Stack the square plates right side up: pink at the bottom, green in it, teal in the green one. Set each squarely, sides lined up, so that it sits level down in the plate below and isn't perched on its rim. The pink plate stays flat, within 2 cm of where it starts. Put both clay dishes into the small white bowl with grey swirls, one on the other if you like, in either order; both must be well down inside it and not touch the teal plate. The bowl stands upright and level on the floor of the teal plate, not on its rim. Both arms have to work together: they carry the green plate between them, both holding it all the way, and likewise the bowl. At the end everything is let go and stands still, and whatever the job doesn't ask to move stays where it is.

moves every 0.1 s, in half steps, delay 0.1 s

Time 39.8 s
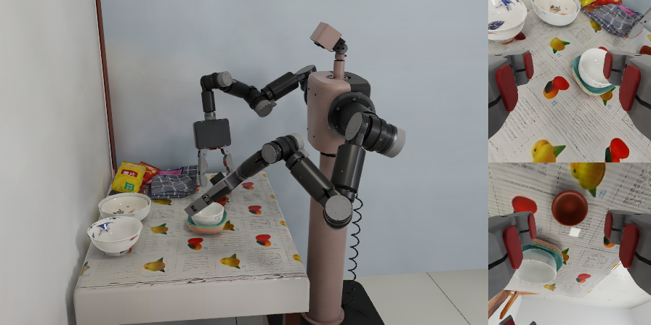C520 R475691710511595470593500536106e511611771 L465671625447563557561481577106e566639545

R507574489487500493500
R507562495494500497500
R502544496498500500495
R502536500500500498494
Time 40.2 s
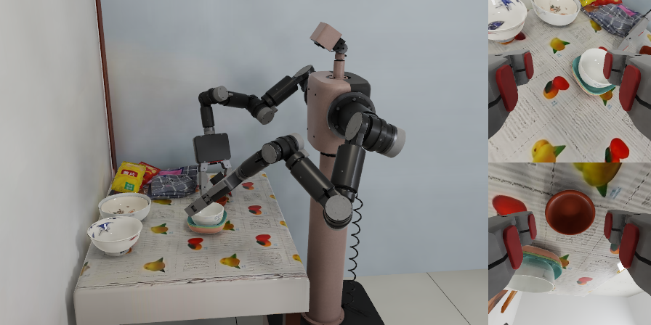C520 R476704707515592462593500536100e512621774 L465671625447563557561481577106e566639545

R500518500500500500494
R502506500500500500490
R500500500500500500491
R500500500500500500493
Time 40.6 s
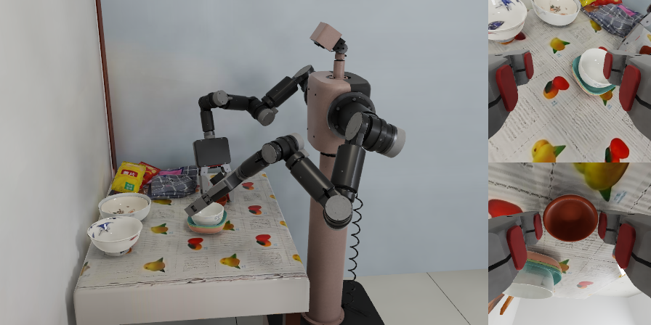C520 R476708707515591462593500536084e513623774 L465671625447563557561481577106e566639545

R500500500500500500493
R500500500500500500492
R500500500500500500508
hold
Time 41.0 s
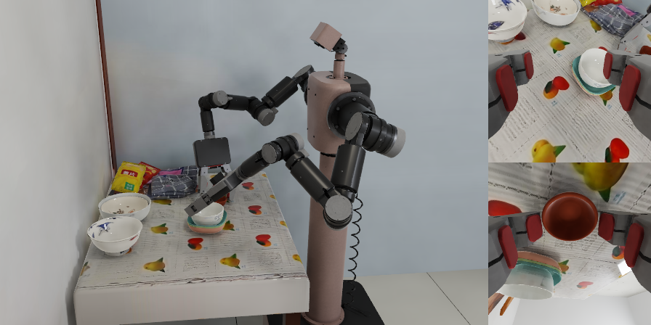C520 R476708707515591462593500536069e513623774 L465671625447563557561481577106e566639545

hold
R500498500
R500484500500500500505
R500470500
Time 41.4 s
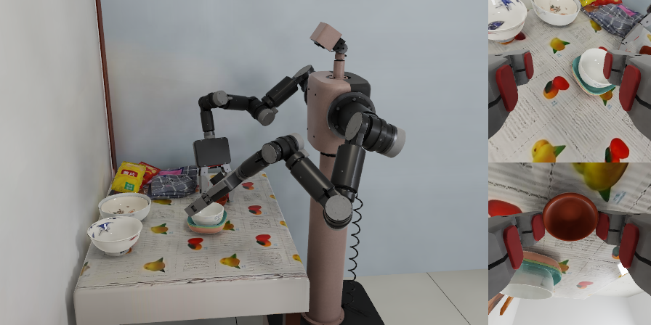C520 R476707707515592463593500536071e513622774 L465671625447563557561481577106e566639545

R498464500
R498464500500500500505
R500480500
R500494498500500500506
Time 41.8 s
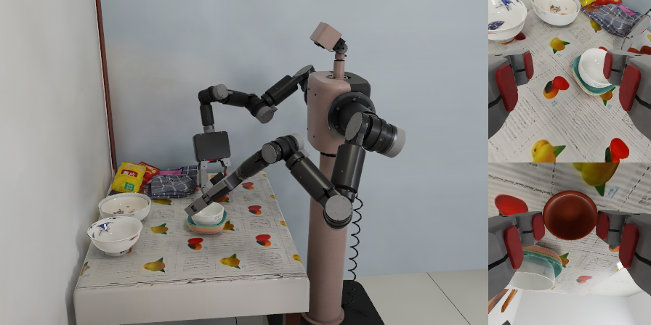C520 R475701708515592463593500536070e512619774 L465671625447563557561481577106e566639545

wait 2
R500500500500500500505
hold
R499484494500502502500
R497468486
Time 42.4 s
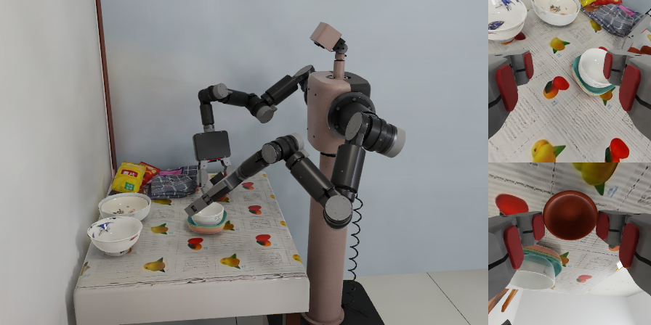C520 R476700707514592463594500535071e512619774 L465671625447563557561481577106e566639545

R490444465495504506500
R486426446493506509500
R481432417490508515500
R479446397490512517500
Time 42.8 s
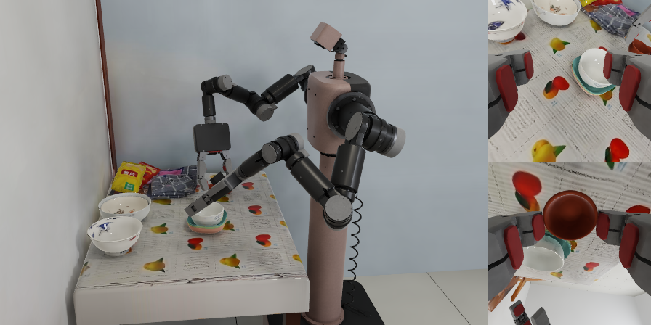C520 R473688698508591459595506531071e512617771 L465671625447563557561481577106e566639545

R478470387490512519500
R476488383488512519500
R478498381488512519500e516514467
R478500381488512519500e514508467
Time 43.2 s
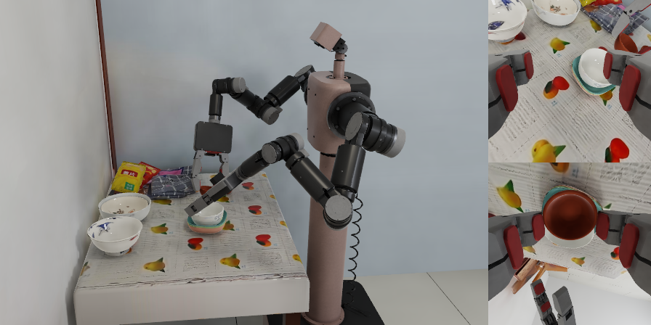C520 R467682674491587452596521520071e515619762 L465671625447563557561481577106e566639545

R483520412492510515500
R491536435495508510500
R497544468498504504500
R501542490e501516508
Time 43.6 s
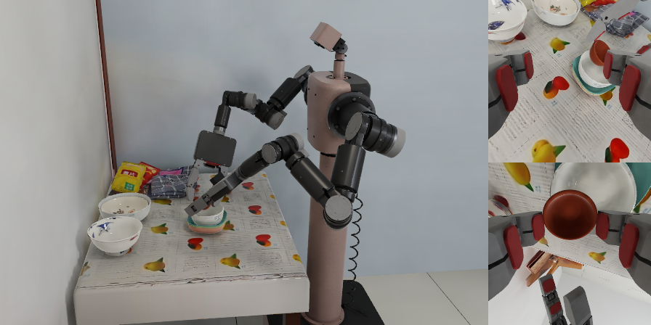C520 R464687657479583448594532512071e518622757 L465671625447563557561481577106e566639545

R500532500e495508514
R500522504
R500510502
hold
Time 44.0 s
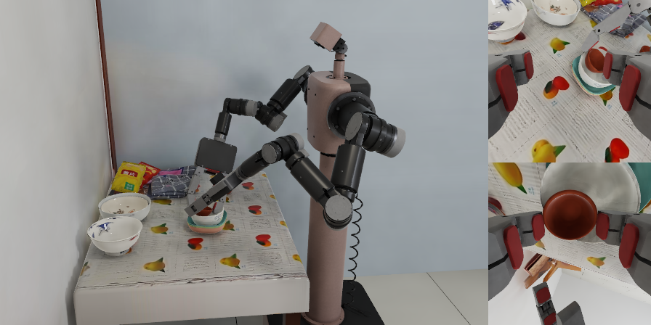C520 R464693656479583448594532512071e519624758 L465671625447563557561481577106e566639545

hold
hold
R500498500500500500521 L500498498
R500496502500500502521
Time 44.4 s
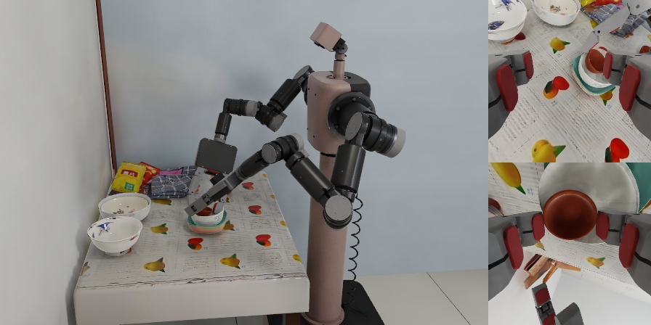C520 R464693656479583448594532512076e519624758 L465671625447563557561481577106e566639545

R502490504500500500507 L502498496
R503486506 L503496494
R507462529 L501494490
R511442549 L501492490
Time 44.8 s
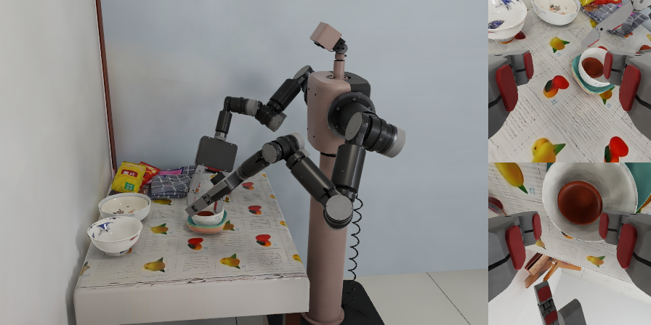C520 R465690658479583448594532512089e518625760 L466670624448563557561481577106e566639544

R515448584500500498517 L501492488
R518460613500502496522 L501492486
R519482627501506490506 L504492482
R521496629499508486500 L504492480
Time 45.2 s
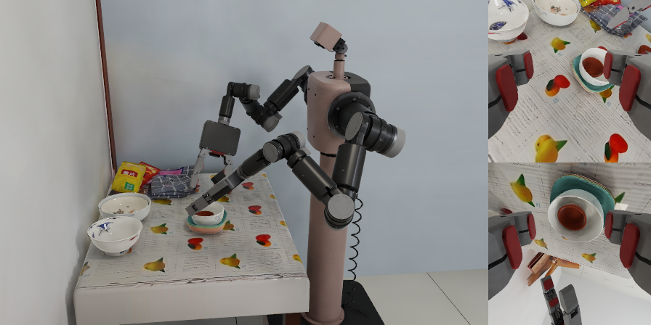C520 R468680677481584449595529511106e515628773 L466668622448563557561481577106e567638543

R520504631500508484500 L502494480
R521506629501508486500 L502496480
R521508629501508486500 L504498482
R521512629500508484500 L504498484
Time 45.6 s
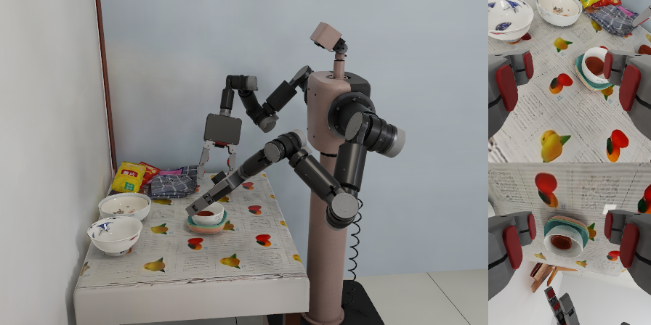C520 R474681704487585450598518506106e516633790 L467667618447563557561481577106e568636541

R521514629500508484500 L501500486
R523516629501508486500e527516567 L501500488
R519516623501506486500e528512559 L503500490
R518516613499506486500 L501500490
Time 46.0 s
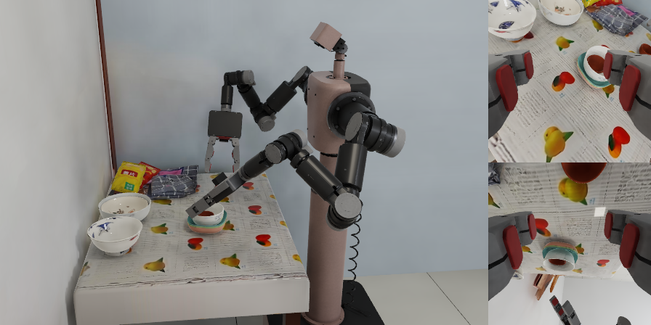C520 R478683728494587450600508501106e519636804 L468667616447563557561481577106e570636540

R511512582501506490500 L501500494
R508508553501504494500 L500500496
R504504523
R501502508
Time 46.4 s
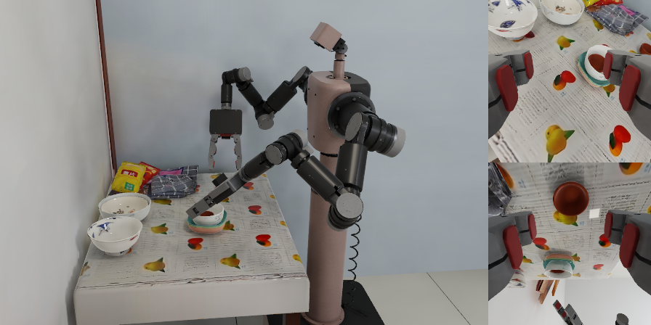C520 R481686746499587450600500497106e523636813 L468667614447563557561481577106e570636539

hold
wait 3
R499516492
R499534486
R503558476
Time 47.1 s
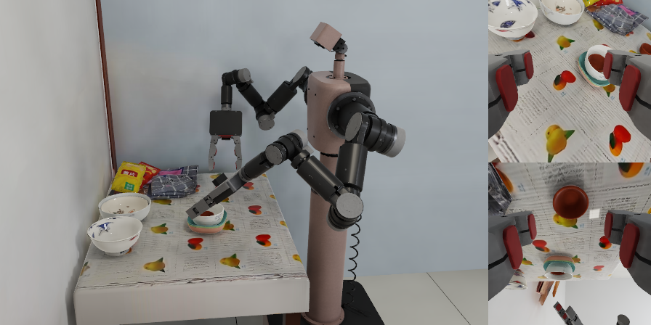C520 R481688746499587451600500497106e525638813 L468667614447563557561481577106e570636539

R503576468
R505570476
R503558488
R500546496500500500495
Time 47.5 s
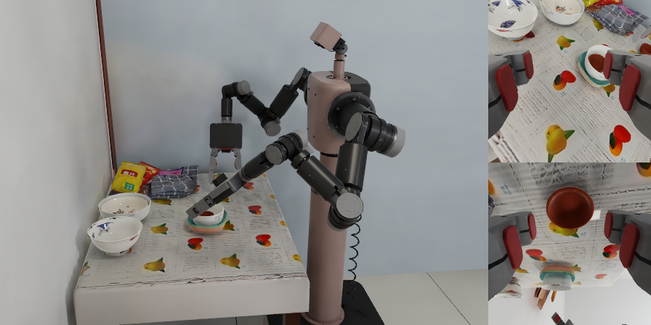C520 R481702741499587450600500498106e529645811 L468667614447563557561481577106e570636539

R502536498500500500495
R502520500500500500492
R502506500500500500491
R500500500500500500489
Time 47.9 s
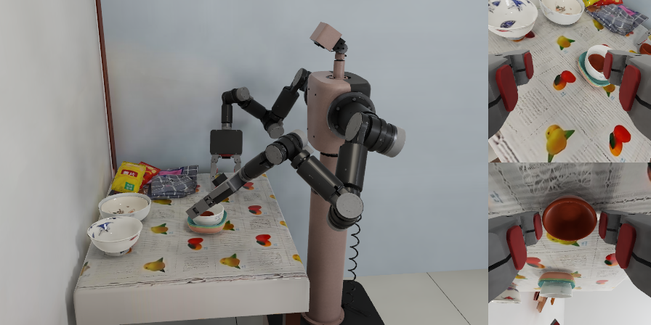C520 R481708741499587450600500498088e531647811 L468667614447563557561481577106e570636539

R500500500500500500495
R500500500500500500496
R500500500500500500491
R500500500500500500511
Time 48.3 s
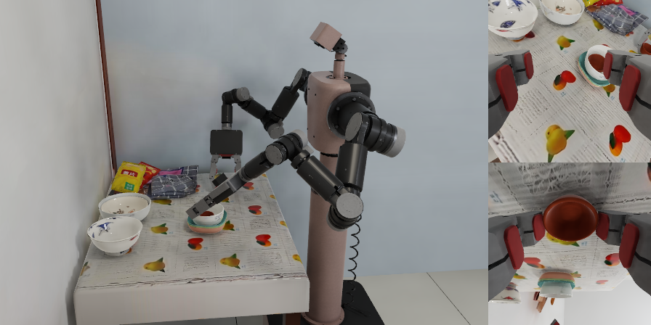C520 R481708741499587450600500498068e531648811 L468667614447563557561481577106e570636539

hold
hold
R500498500500500500505
R500484500
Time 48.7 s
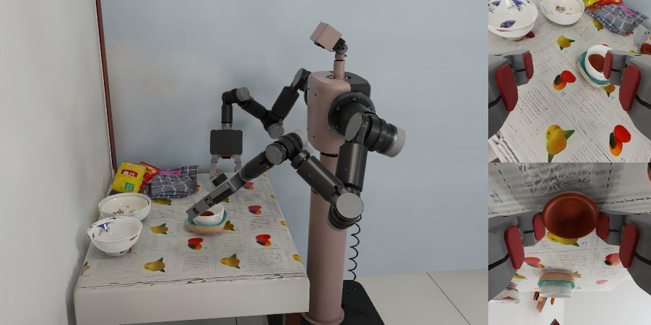C520 R481708741499587450600500498070e531647811 L468667614447563557561481577106e570636539

R500470500
R498464500
R498464500
R498480500
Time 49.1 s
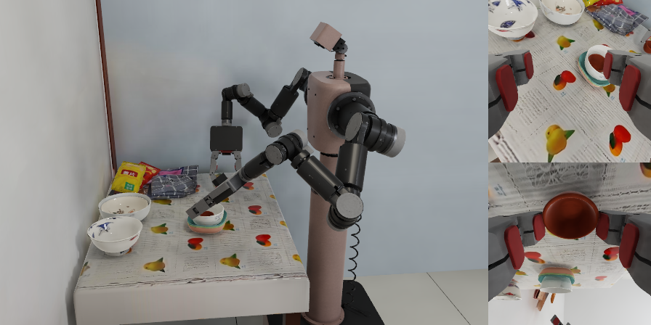C520 R482702740499587450600500498071e529645811 L468667614447563557561481577106e570636539

R498494500
hold
hold
R499486490
R496472479
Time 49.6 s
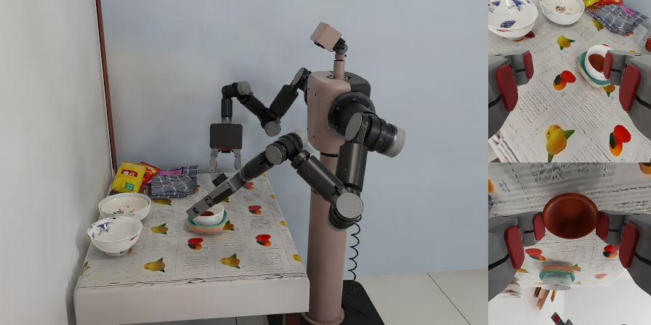C520 R481700740499587451600500497071e528644810 L468667614447563557561481577106e570636539

R491450453500502504500
R487434430497504506500
R482438406497502506500
R479450393497504506500
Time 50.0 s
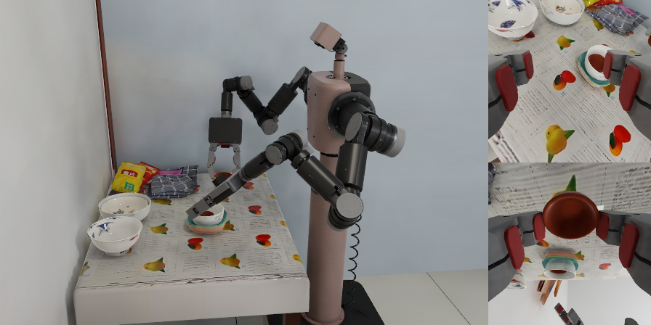C520 R479690729496586450600502495071e523640803 L468667614447563557561481577106e570636539

R478468381497504508500
R479486379497504508500
R481494379497504508500
R481498377497504508500
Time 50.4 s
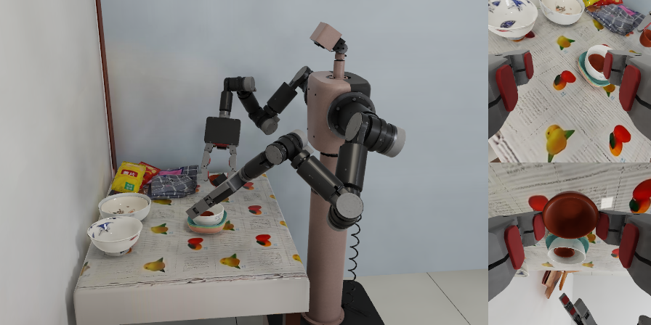C520 R474684705489585449599507491071e518636788 L468667614447563557561481577106e570636539

R481498377497504506500
R481498379497504506500
R481498377497504508500
R481500377499504508500
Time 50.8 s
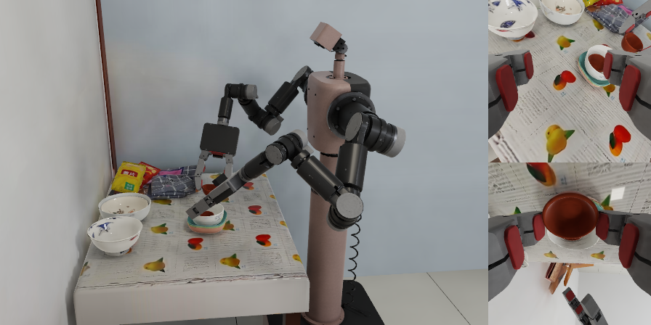C520 R469684679483583447598512487071e517633772 L468667614447563557561481577106e570636539

R481506391499504506500
R484510402497504506500
R492526447
R502538484e500504502
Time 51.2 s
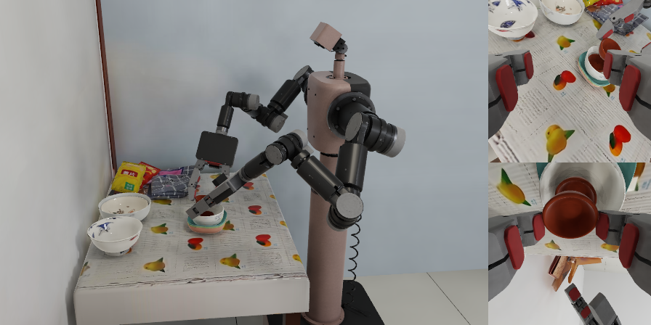C520 R465686658477581447597516484071e519627759 L468667614447563557561481577106e570636539

R502534500e495506514
R500522504
R500510502
hold
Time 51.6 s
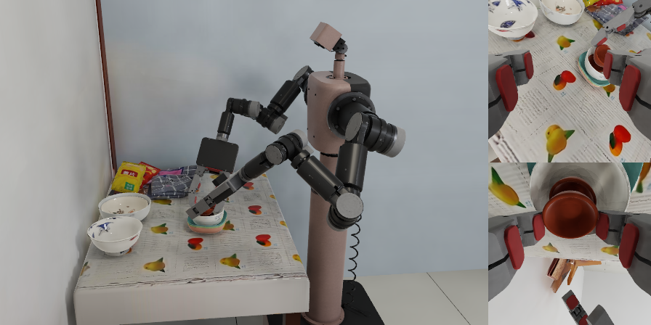C520 R465692657477581447597517484071e519628759 L468667614447563557561481577106e570636539

hold
hold
R500498500500500500521
R500496502500500500521
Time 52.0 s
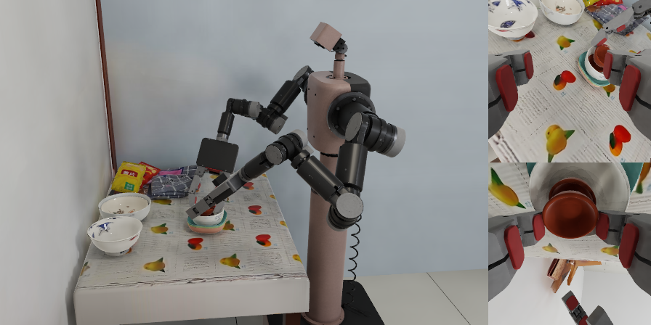C520 R465692657477581447597517484077e520628759 L468667614447563557561481577106e570636539

R502490504500500500506
R501484506
R506456519500500500522
R509428529500500500517
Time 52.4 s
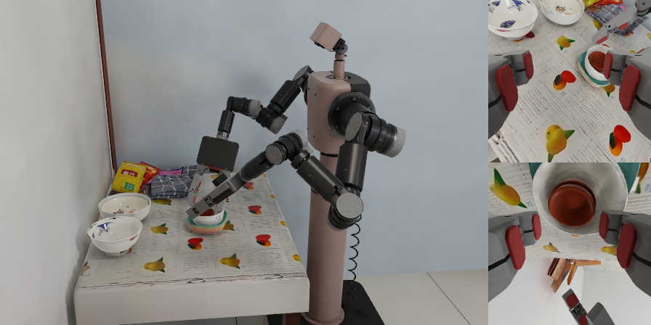C520 R466689658477582447597517484094e519627761 L468667614447563557561481577106e570636539

R509418551500500500506
R509418571
R506442557
R502462536
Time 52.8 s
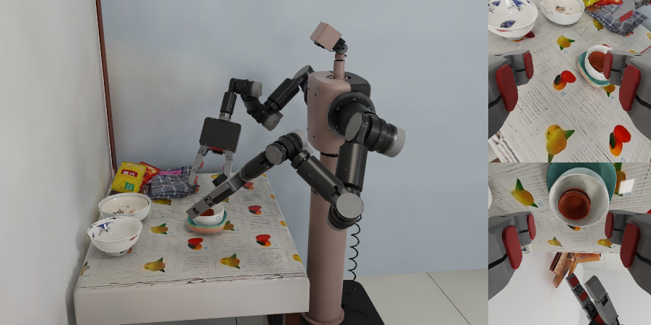C520 R468673669478582447597516484106e515624766 L468667614447563557561481577106e570636539

R502484516
R500494504
Re495496508
hold
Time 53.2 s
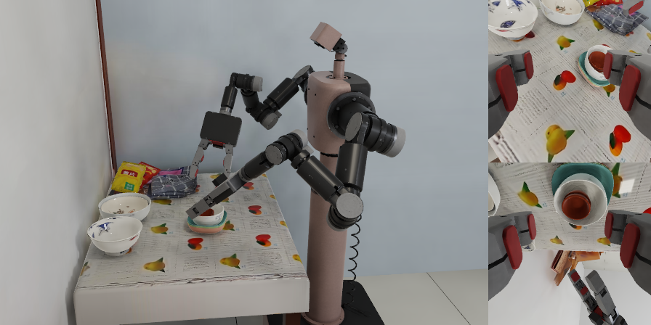C520 R468670673477582447597516484106e514624768 L468667614447563557561481577106e570636539

hold
hold
hold
hold
